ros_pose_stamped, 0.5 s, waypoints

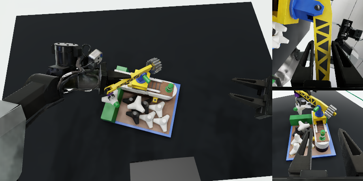R 348 -226 268, 43 90 -12, 90 -43 1, 36. L 422 59 194, 2 -97 -25, 18 -24 95, 24. Camera 230 41 677, 30 -2 -95, -7 -100 0
right_pose: {position: {x: 0.3483, y: -0.2258, z: 0.2676}, orientation: {x: -0.630, y: -0.402, z: -0.564, w: 0.352}}
right_gripper: {position: 0.0356}
left_pose: {position: {x: 0.4217, y: 0.0593, z: 0.1935}, orientation: {x: 0.788, y: 0.079, z: -0.046, w: 0.609}}
left_gripper: {position: 0.0242}

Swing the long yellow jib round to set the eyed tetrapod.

right_pose: {position: {x: 0.3482, y: -0.2256, z: 0.2677}, orientation: {x: -0.630, y: -0.402, z: -0.564, w: 0.351}}
right_gripper: {position: 0.0355}
left_pose: {position: {x: 0.3992, y: 0.0408, z: 0.1958}, orientation: {x: 0.750, y: 0.263, z: 0.104, w: 0.597}}
left_gripper: {position: 0.0000}
